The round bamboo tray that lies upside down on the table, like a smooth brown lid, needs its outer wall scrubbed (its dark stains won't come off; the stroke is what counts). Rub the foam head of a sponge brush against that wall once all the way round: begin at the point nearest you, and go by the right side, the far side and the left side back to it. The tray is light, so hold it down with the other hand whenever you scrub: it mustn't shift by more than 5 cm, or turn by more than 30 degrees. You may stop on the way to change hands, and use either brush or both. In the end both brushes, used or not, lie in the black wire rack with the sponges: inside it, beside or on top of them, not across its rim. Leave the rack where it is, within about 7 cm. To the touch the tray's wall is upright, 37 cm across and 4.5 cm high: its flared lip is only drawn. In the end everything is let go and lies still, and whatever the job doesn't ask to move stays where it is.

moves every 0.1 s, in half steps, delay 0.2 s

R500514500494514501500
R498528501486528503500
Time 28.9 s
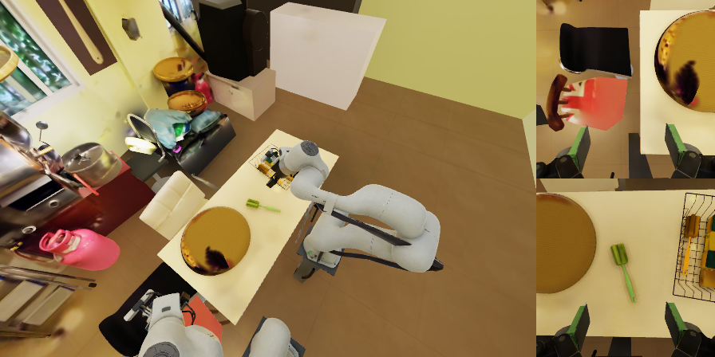C556 R503706387461589523553502585088e621659297 L414705246461589524552500585088e549658182

R496540502479542503500
R495546503477548504500
R491548505477550504493
R489548506477550504493
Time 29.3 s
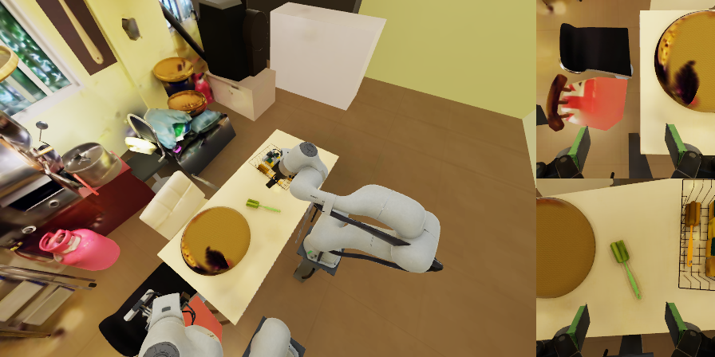C556 R504711387464591521565509575088e619657296 L414705246461589524552500585088e549658182

R489548506476550506491
R488548507476552506500
R489546504476552506500
R489546504476552506500
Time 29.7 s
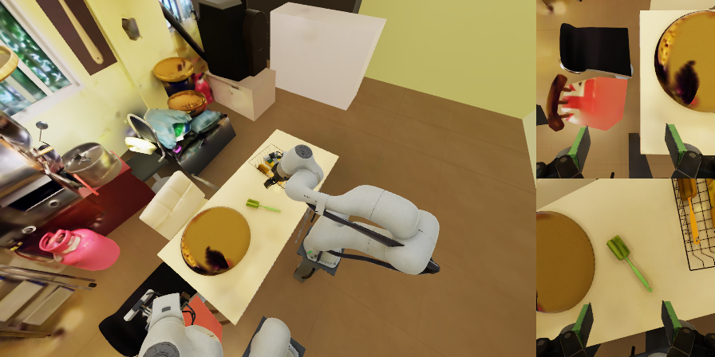C556 R504717387467592519579517559080e614654294 L414705246461589524552500585088e549658182

R489546504477552504495
R489546506477552504495
R489548506479552503493
R489548506480552502500
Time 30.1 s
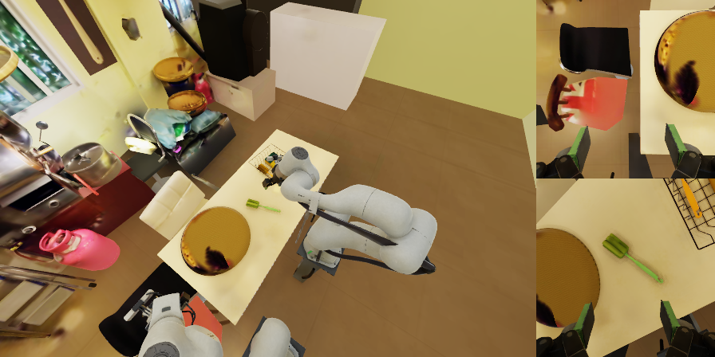C556 R503724388470594516591524534076e608651294 L414705246461589524552500585088e549658182

R489548504480552502500
R489548504479552500500
R489548504479554500495
R488548507479554500495
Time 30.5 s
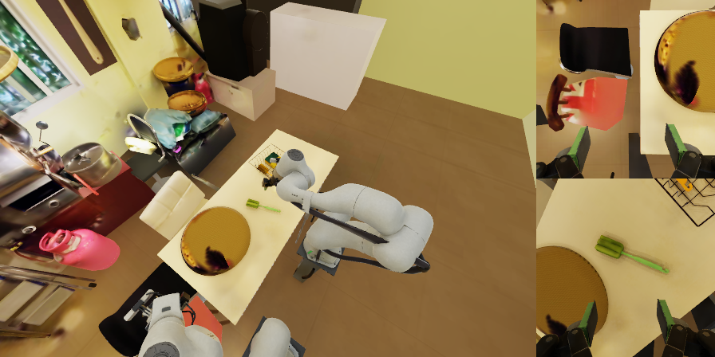C556 R503731388473596513596526508072e602647295 L414705246461589524552500585088e549658182

R488548507480554502493
R488548507480552502500
R489548506481554499500
R489548506481554499500
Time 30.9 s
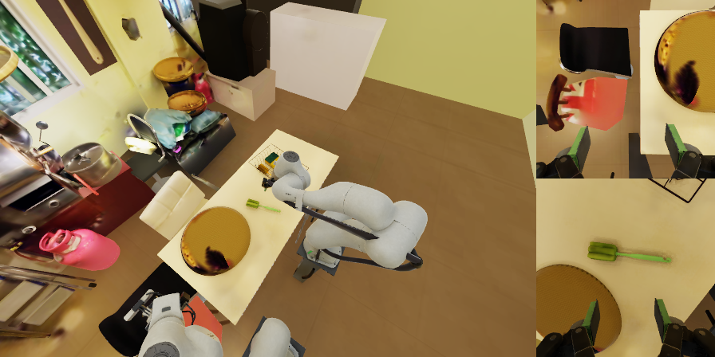C556 R502738388477597509595524480066e595643297 L414705246461589524552500585088e549658182

R489544506484550500495 L504518523499502498500
R487540505486544499495 L507536546495506496500
R487534505488540500495 L508552569494508494500
R487532505490538499500 L510560584495508491491
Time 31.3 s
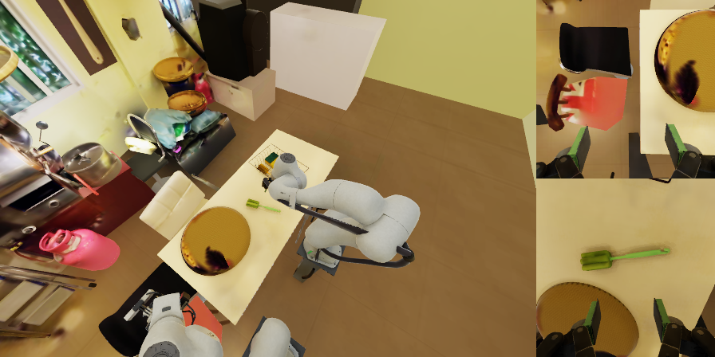C556 R502745389481598506587520455062e588640300 L414706247461589524553501585088e548658182

R487530505490538499500 L509564591495506491491
R487530505490538499500 L508562589497506490491
R487530505490538499500 L507560587497506490495
R485530506490538499500e450486521 L509560586497506490495
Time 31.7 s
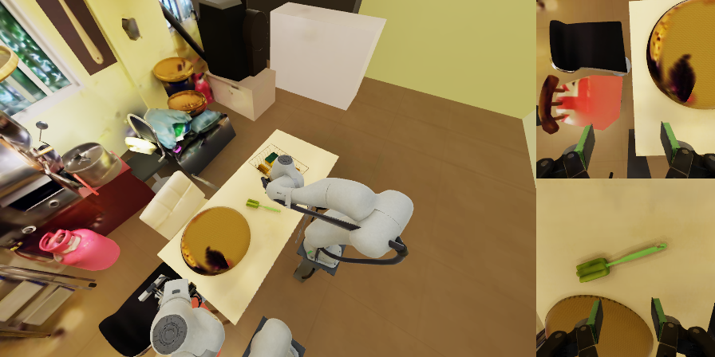C556 R503750389484599504577516439060e583638302 L416714257465591522557502582079e543653183

R483530507488538500500 L510558584495506491495
R483528507488538500493 L509558586495506491495
R482528508488538500493 L510556588495506491495
R482528508488538500493 L508552589497506490500
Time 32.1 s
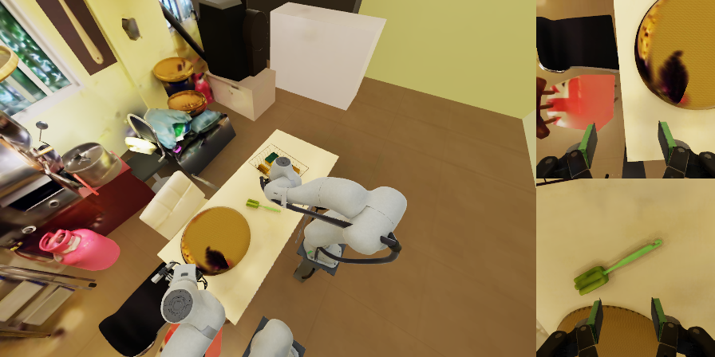C556 R503755389486599503566511425060e579636305 L417724268469593520560503580074e534645187

R481530506490538499500 L507552592497506490495
R481530506490538499500 L505552593497506490495
R481530506490538499500 L505552593496506489500
R481530506490538499495 L505554596496506489500
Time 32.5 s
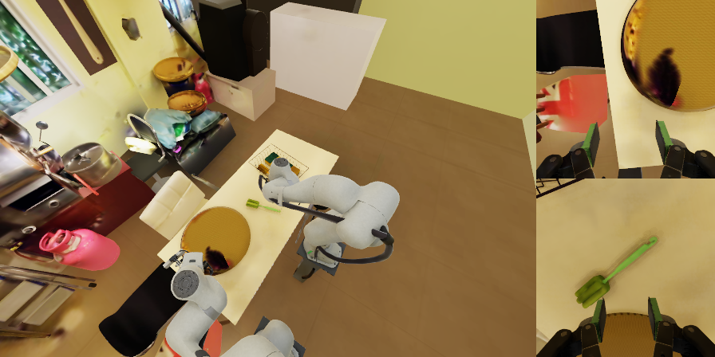C556 R503760389488599500551506414053e574635308 L419733279473594519564503577066e524639194

R481530506490540499495 L505554596496506489500
R479530507492538498495 L505554596496506489500
R479530507492538498500 L506556597496506489491
R481532506492538498500 L506556597497506490491
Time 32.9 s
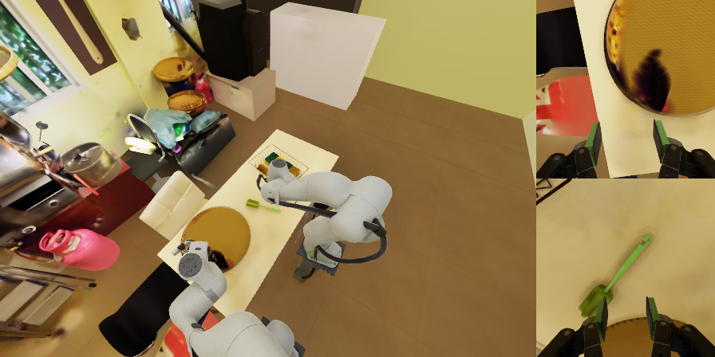C556 R503764389491600498535501406048e569634313 L421742290477596516567503574064e513634203

R481532506492538498500 L505556596495506491491
R483532507492538498500 L505556593495506491495
R482532508494540497500 L503556592493506492495
R483532507493538495500 L500556591493506492495
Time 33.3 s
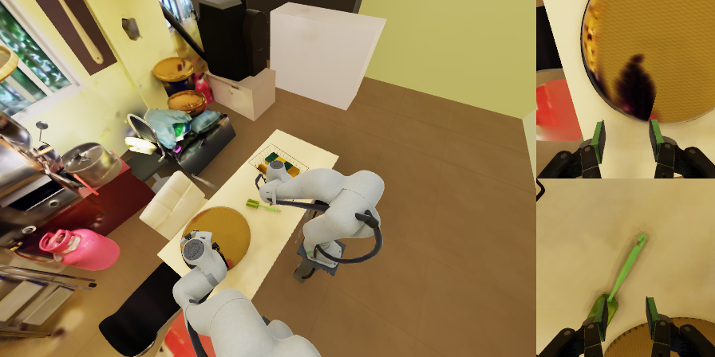C556 R502769389493600496518497402048e565633318 L423751303483597515570501571055e501632214

R483532507493538495493 L500556591494506494495
R484532509493536495493 L500558591494508494495
R485530510494534494493 L500556587494508494500
R487524509495526496500 L499540569495504496500
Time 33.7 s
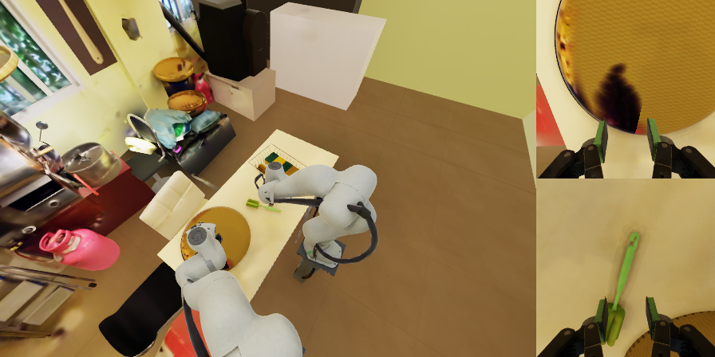C556 R501773389495600494499493400044e562633323 L425759314488598512573501569048e489633224

R489520508497522495500 L497534561496504497500
R490518510498518496500 L497526552496504497500
R491516509500518496500 L498520547
R491514509500516496500 L498518542
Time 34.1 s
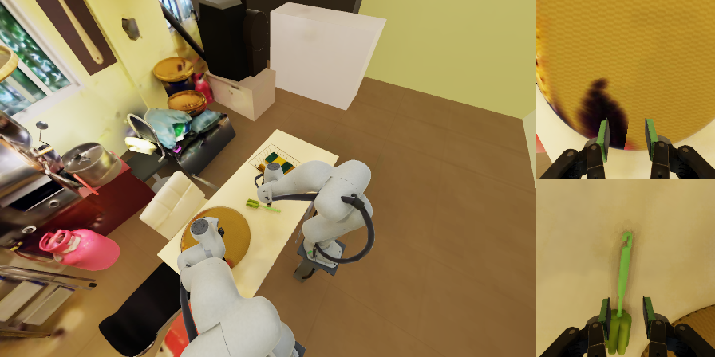C556 R501777389495599491485490402041e559633328 L426767323491599511575500566045e480636232

R491512509500512496500 L500514537497502499500
R491510509501510497500 L499512530
R491508509499510498500 L498510526
R491508509501508497500 L497508524496500500500
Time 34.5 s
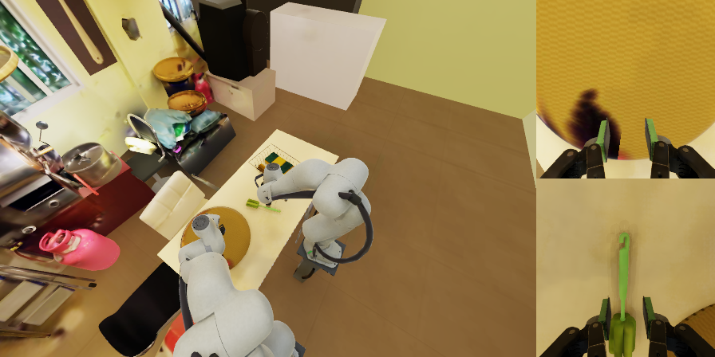C556 R501779389496599490477490403041e558633331 L426770328493599510576499565045e475639236

R491508509501508497500 L497508524
R491508509501508497500 L497508524496502500500
R492508507501506497500 L499506519
R493506508 L498502513
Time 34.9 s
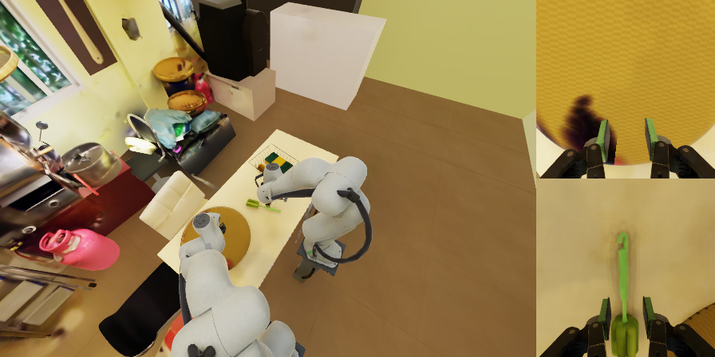C556 R501780389496599490474489404041e558633332 L426772330494599510576498564045e474640238

R493504508 L496498509
R491502509 L497496506
R491502509 L496496505
R492502507 L496496505
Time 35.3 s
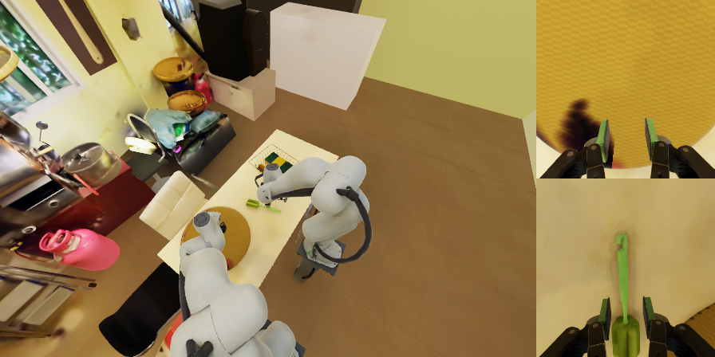C556 R501780390497599489472489405041e557633333 L426773332494599510577498564045e472641239

R495502503 L498496505
L498498505
hold
hold
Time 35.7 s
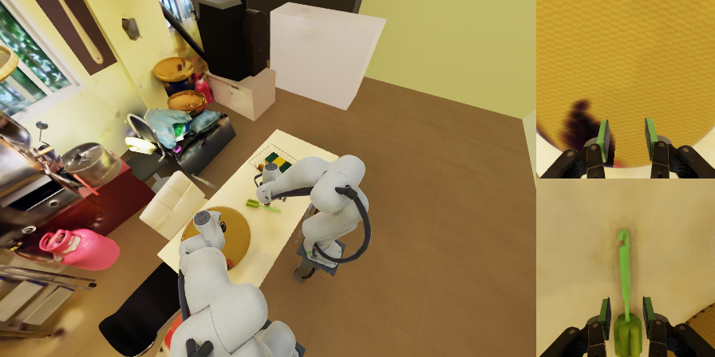C556 R500780390497599490472490405041e557633334 L426772332493599509577499564045e472641240

hold
hold
hold
hold
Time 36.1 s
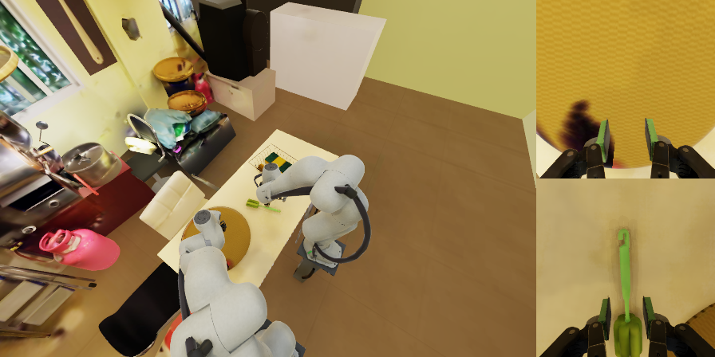C556 R499781390497599490472490405041e557633335 L426772333494599508577500564045e472641240

hold
R505510497 L499522498
R507522496 L501546497
R509534495 L502558499
R511544492 L501562502
R511544492 L501552502
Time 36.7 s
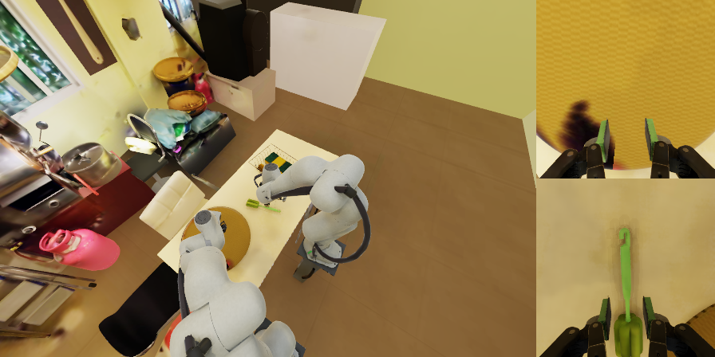C556 R499781391497600491472490405041e556633336 L426775332493600507577500564045e471642241

R510542490 L499540503
R509536491 L499524503
R507530492 L497516504
R508526493 L497512504
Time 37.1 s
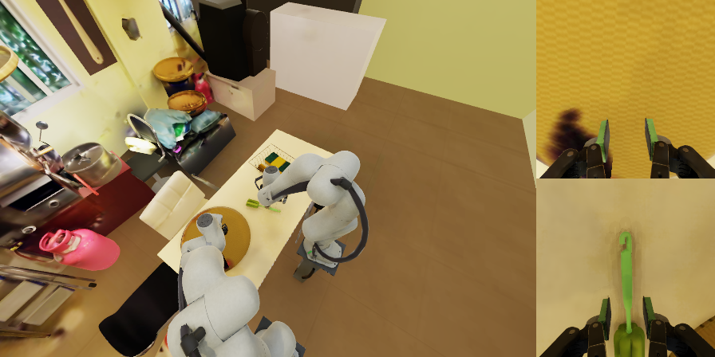C556 R500787390497599490472490405041e555634341 L427783332494600507577500564045e467645244

R508522493 L497512504
R511518494 L496512502
R511516494 L498512501
R511516496 L498512501
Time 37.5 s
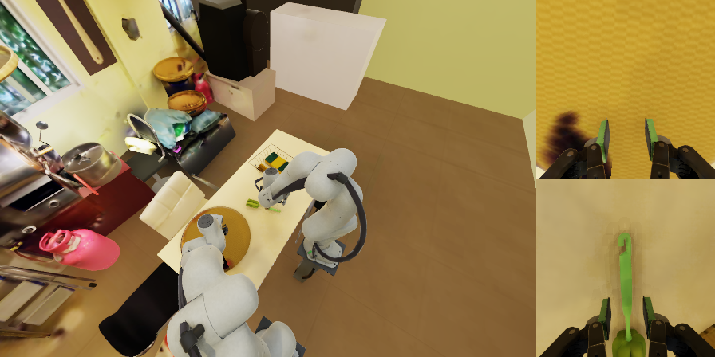C556 R499790390497599490472490405041e554635346 L427785332494600507577500564045e466646245

R511514496 L500512500
R511516496 L501510497
R511514496 L504514495
R511516496 L505516493
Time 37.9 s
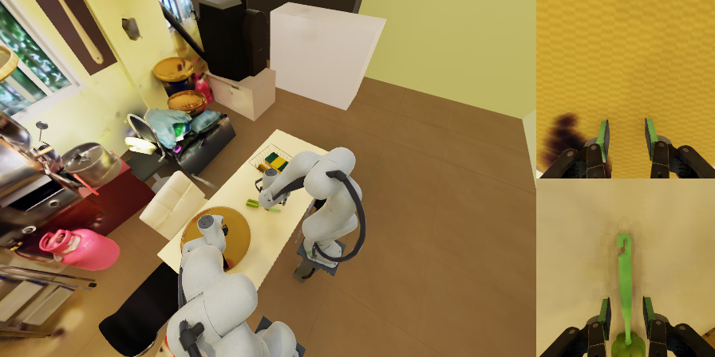C556 R499791389497599490472490405041e553636347 L426786332494600507577500564045e466646246

R511514496 L508520489
R512514498 L511526483
R512514498 L513530479
R515512499 L516534475
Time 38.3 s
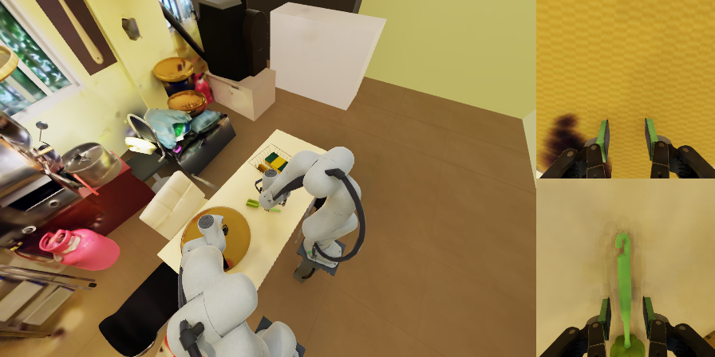C556 R499792389497599490472490405041e553636349 L426786332493600507577500564045e466646246

R515512499 L519538472
R515512499 L520542466
R515512499 L523546462
R513512499 L524550461
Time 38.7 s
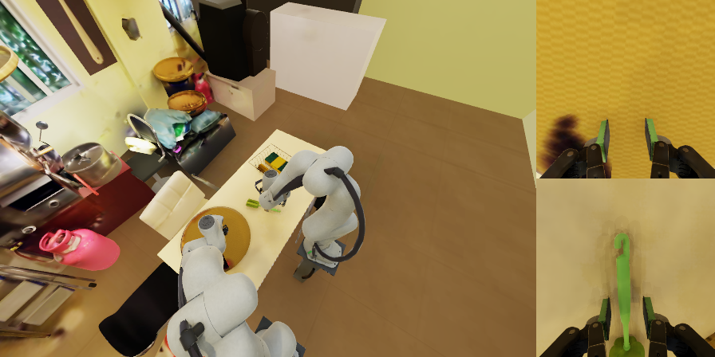C556 R499793389497599490472490405041e553636350 L426786333493599509577500564045e466646246

R513510499 L524550461
R513508499 L524550461
R513506499 L524550461495498496500
R513506499 L524550461495498496500
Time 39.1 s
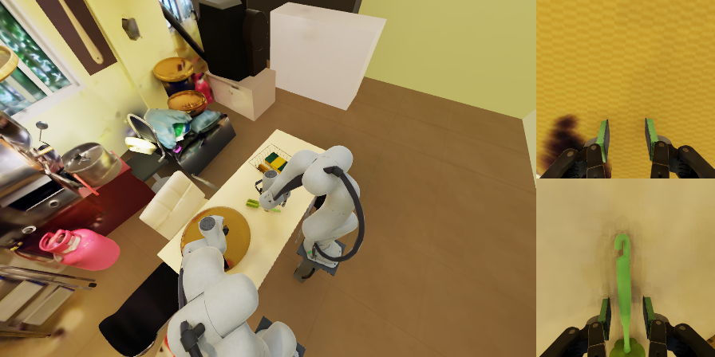C556 R499794389497599490472490405041e553637351 L426786333492599510577500564045e467646246

R512506498 L524550461495498496500
R510504497 L524550461495500496500
R504502495 L524550461495500496500
L524550461495500496500
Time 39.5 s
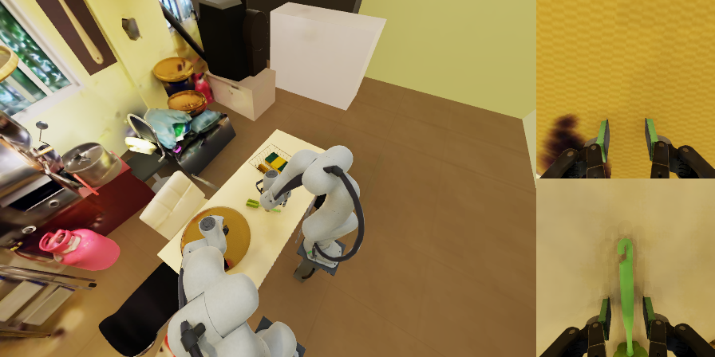C556 R500795389497599490471490405041e553637351 L426785333491599510577500564045e467646246

L524550461495500496500
L524550461495500496500
L524550461495500496500
L524550461495500496500
